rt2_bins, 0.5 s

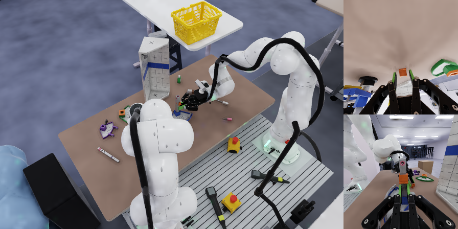R 426 -1 117, 16 99 0, 99 -16 2, 18. L 500 160 29, 35 -36 -87, 71 70 0, 45. Camera -274 578 1171, 50 -38 -78, -60 -80 0

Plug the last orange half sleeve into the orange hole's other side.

0 128 128 128 128 128 128 255 129 127 124 128 128 128 252
